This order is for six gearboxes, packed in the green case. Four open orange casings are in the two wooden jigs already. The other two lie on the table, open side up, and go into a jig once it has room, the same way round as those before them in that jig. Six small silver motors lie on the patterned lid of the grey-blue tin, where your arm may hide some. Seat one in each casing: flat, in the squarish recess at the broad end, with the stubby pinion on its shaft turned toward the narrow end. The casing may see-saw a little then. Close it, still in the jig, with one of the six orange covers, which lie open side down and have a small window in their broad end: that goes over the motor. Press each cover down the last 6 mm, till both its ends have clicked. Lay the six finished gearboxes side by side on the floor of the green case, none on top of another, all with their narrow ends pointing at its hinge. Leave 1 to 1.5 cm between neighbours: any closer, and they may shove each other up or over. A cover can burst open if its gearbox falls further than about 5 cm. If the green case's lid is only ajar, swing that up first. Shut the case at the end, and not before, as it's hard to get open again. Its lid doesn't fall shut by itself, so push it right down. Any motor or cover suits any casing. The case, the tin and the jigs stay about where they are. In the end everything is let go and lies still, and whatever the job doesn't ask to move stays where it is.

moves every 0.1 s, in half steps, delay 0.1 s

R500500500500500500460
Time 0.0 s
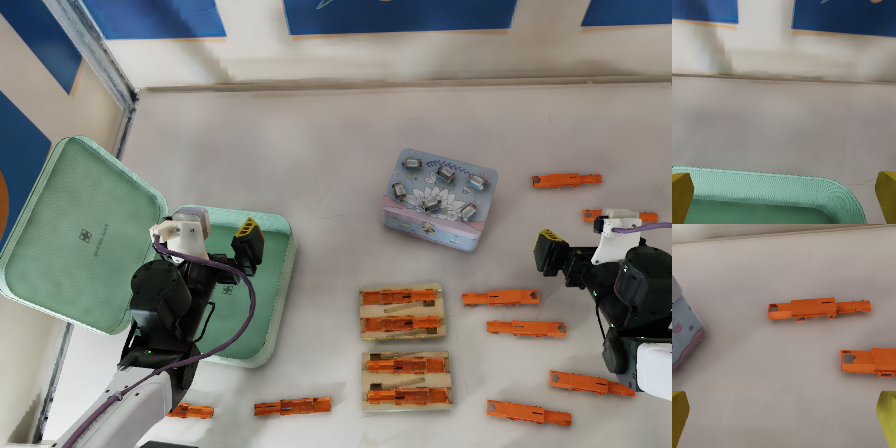C562 R573698342493541591599513502093 L436673344518521596598490483093

R498500500500500500460
R488494503496498498468
R478490506492496495488
R457474512481492491494
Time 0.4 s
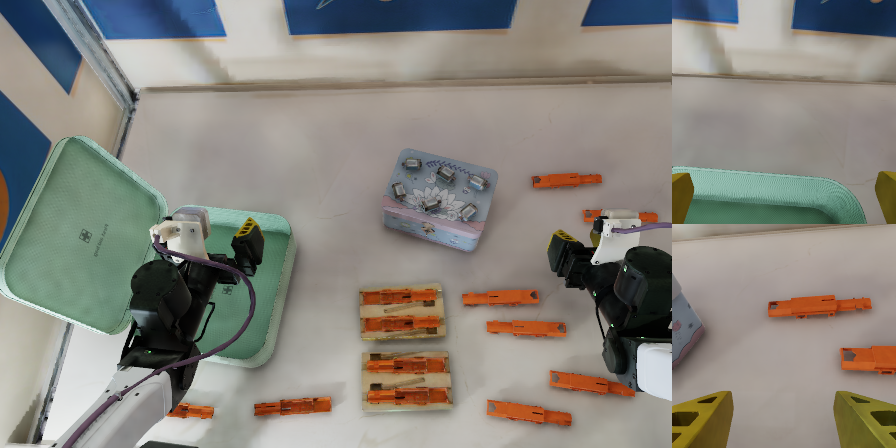C562 R572700341492545589599513502043 L436673344518521596598490483093

R438450523479490486500
R420428531472486480500
R414432523462486475500
R413448513452484474500
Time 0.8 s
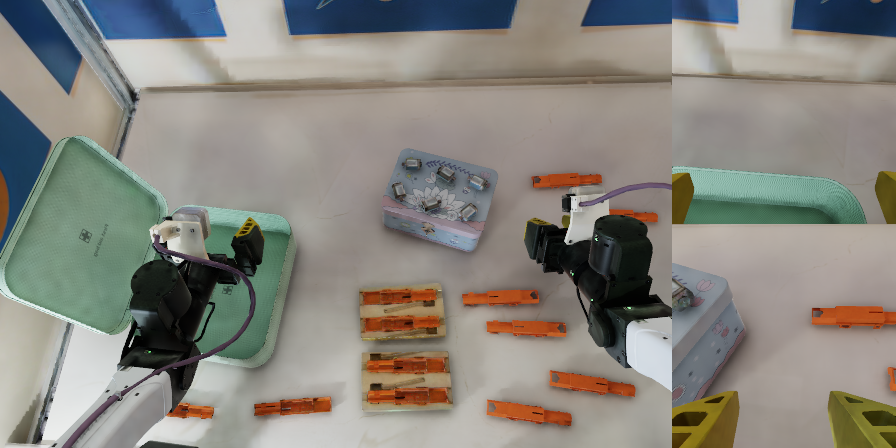C562 R558690348485554583599509512043 L436673344518521596598490483093

R414462503443482470500
R417482497439480471500
R421498490435478469500
R428502482438478473500
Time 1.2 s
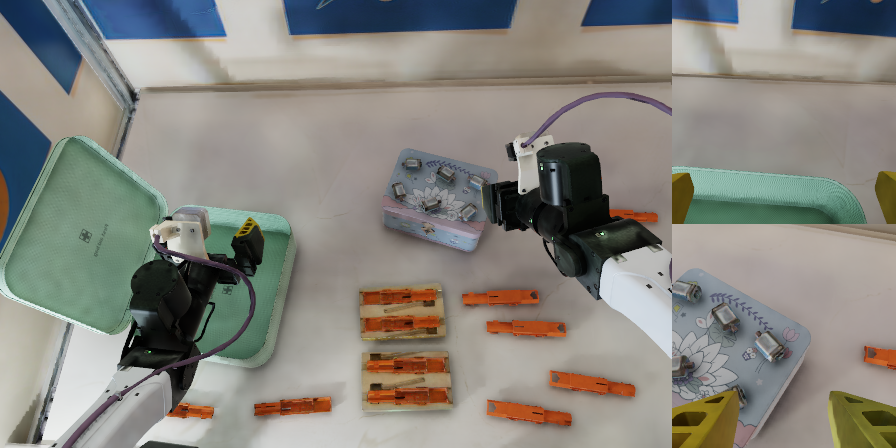C562 R540678354481570569597503523043 L436673344518521596598490483093

R434496481442478475500
R450496476450480478500
R458500473456482481500
R475510466465486485500
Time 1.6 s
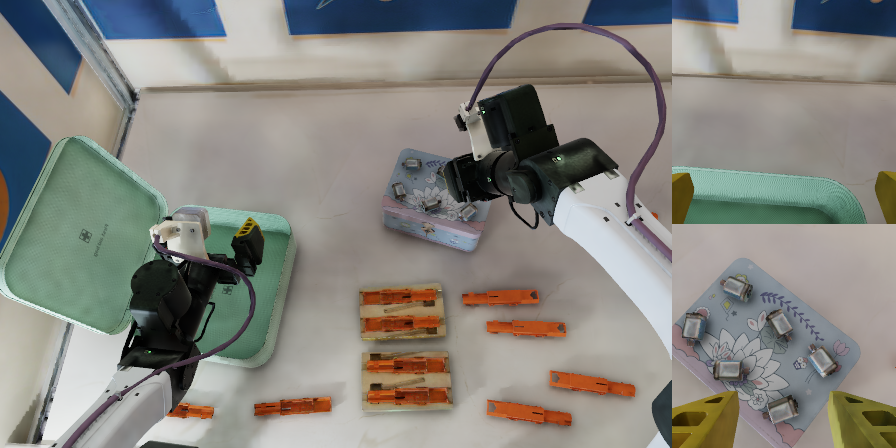C562 R528673357482584550594501533043 L436673344518521596598490483093

R485512467473488488500
R496514470479492492500
R496510478488494495500
R495506484492494497500
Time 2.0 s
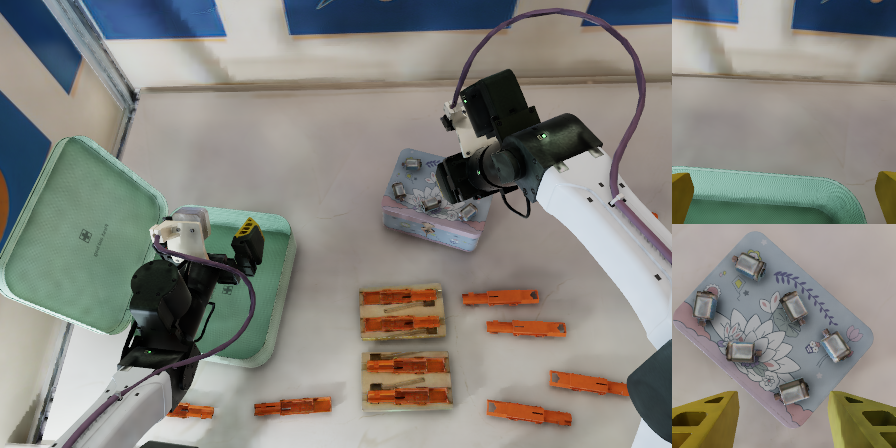C562 R528674354484588544594500534043 L436673344518521596598490483093

R493506489494494498500
R493504491494494498500
R493504491494494498500
R491502493496494498500
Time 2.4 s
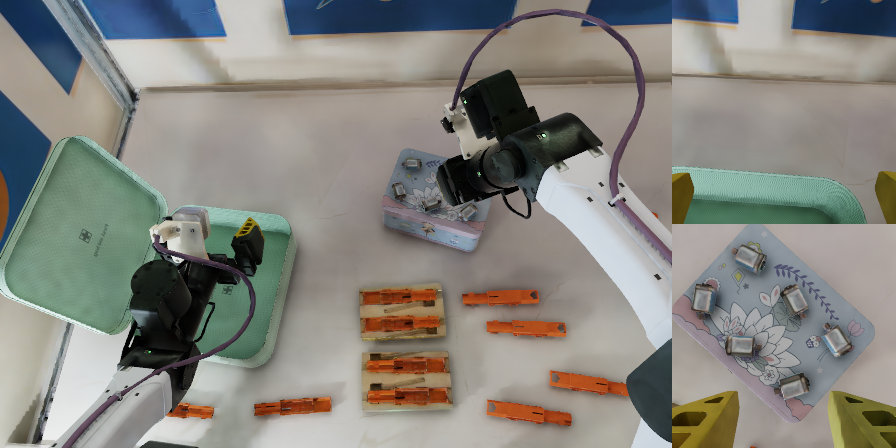C562 R528674353484589542594500535043 L436673344518521596598490483093

R494502495
R496502498
hold
hold
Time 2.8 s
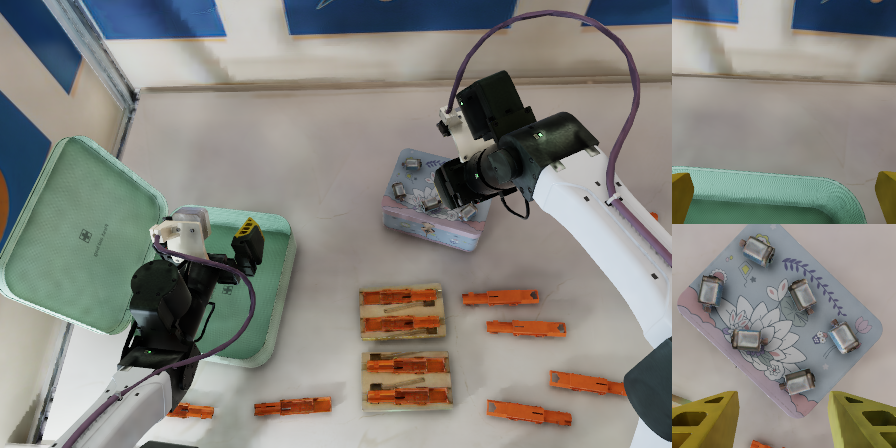C562 R527674352483590541593500537043 L436673344518521596598490483093

hold
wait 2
R500498502500502500507
R498500502500502500507
R487508507500506500500
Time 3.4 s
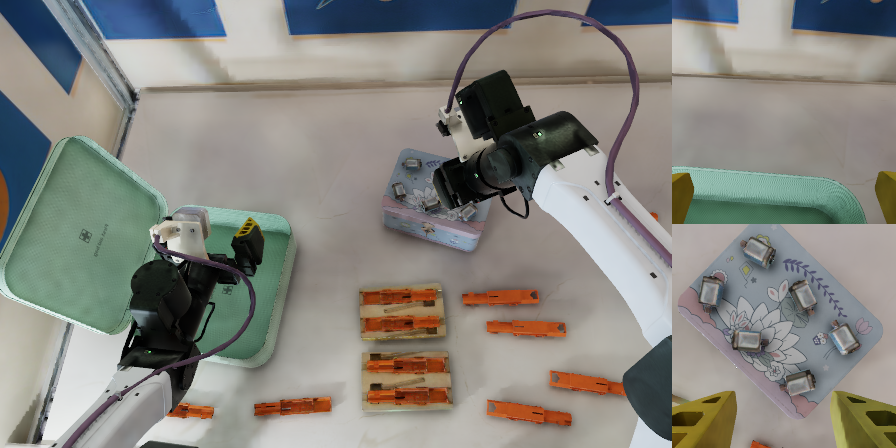C562 R527674353483590541593500537049 L436673344518521596598490483093

R473516512498508500500
R444530527498516500500
R423542536498524498500
R415552541498532496500
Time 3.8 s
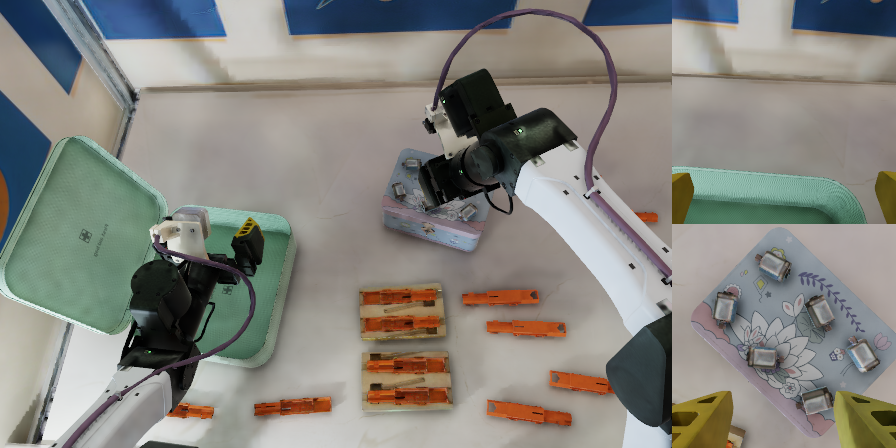C562 R518677357482590540593502536049 L436673344518521596598490483093

R419556541500536494500
R446548532500534494500
R472540526502532494500
R499530514502526494500
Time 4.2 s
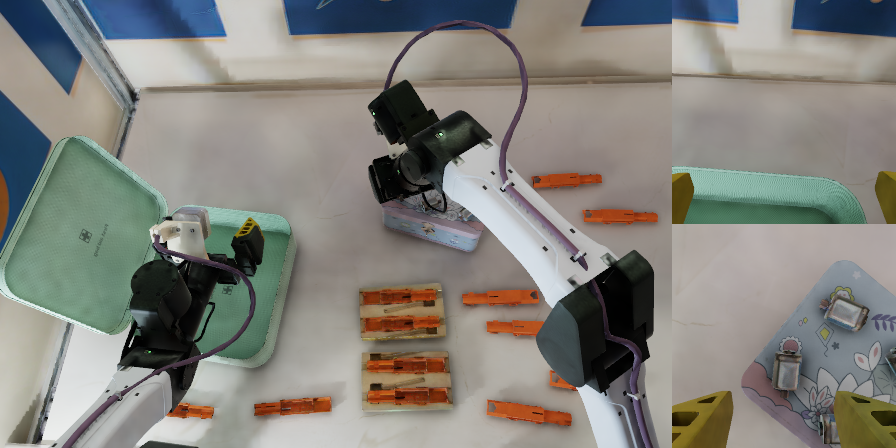C562 R503687362486591540596503527049 L436673344518521596598490483093

R511526511502520494500
R515518507502516494500
R513516507504512494500
R512516505504510494500
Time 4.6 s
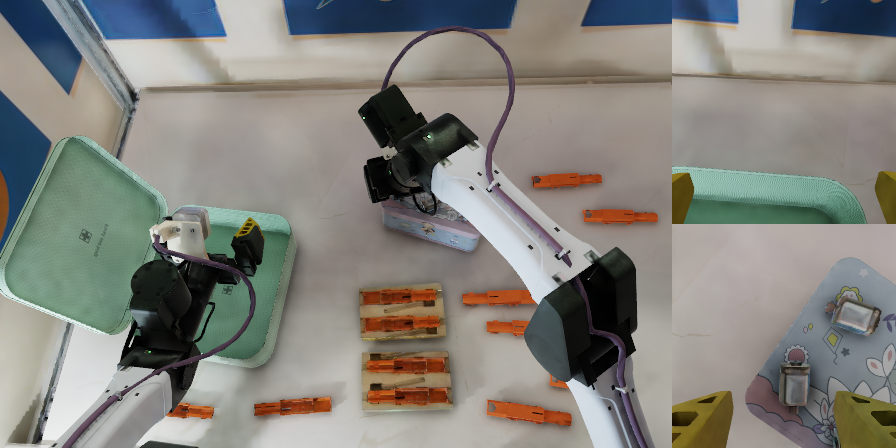C562 R503688363488591541597503522049 L436673344518521596598490483093

R512514505504510494500
R510514505502508494500
R510512505504508494500
R508512505502506494500
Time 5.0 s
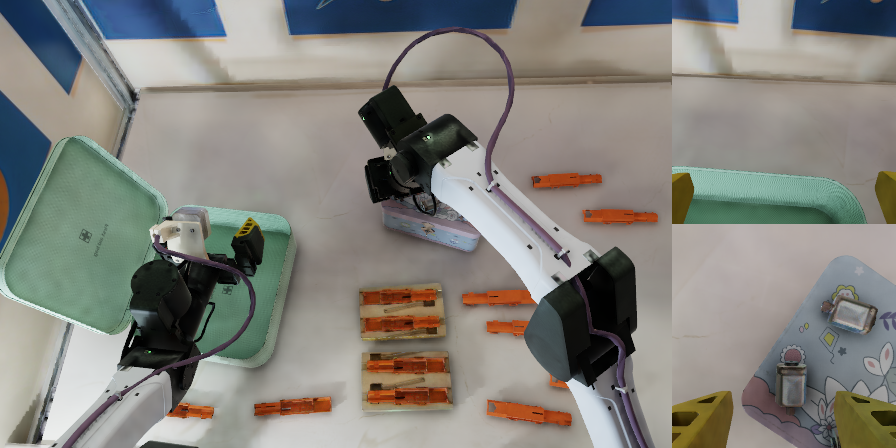C562 R504688363490591541598502520049 L436673344518521596598490483093

R506512504502504496500
R502506502
hold
hold
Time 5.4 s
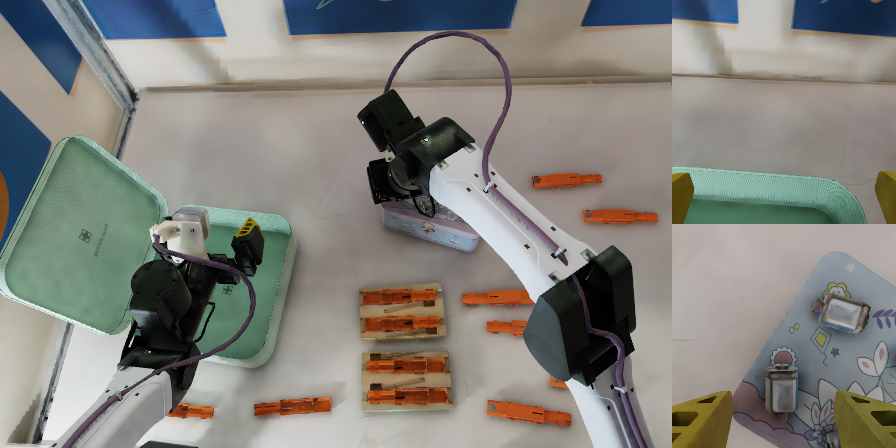C562 R505690363493591542598499518049 L436673344518521596598490483093

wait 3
R498500502
R498504502
R496510504
R496514504
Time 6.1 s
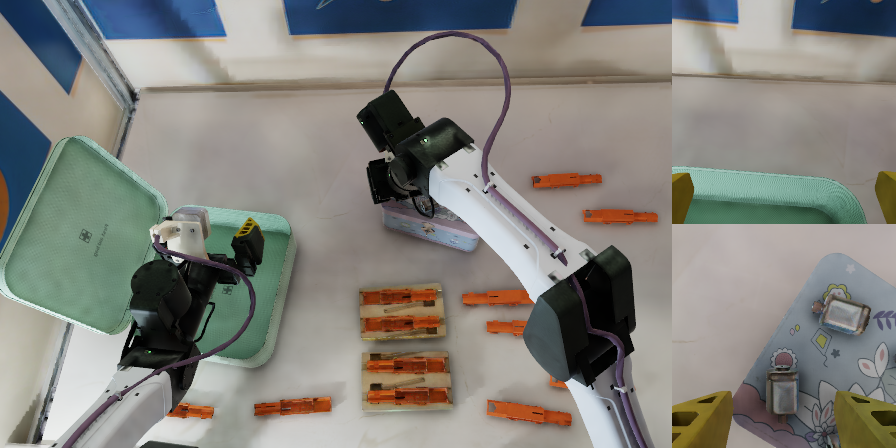C562 R504690364493590542598499518049 L436673344518521596598490483093

R498520502
R500524500
R500524498
R500518498
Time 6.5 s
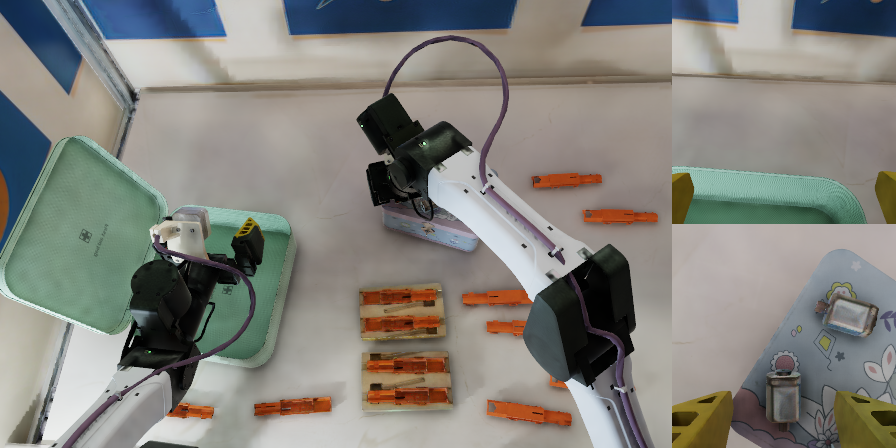C562 R504693363493591542598499518049 L436673344518521596598490483093

R500514498
R500508498
R498494502
R498488502
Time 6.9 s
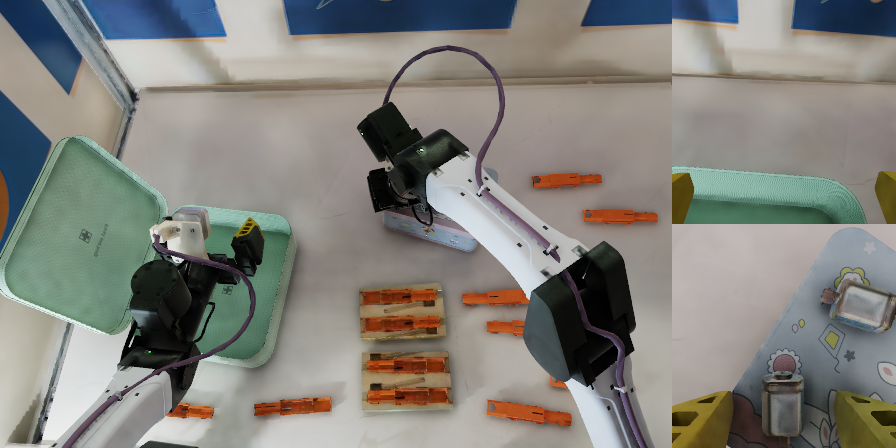C562 R504696363493591541598499518049 L436673344518521596598490483093

R500488498
R500488498
R500488498
R502490498
R502490498
R502490498
R502490496
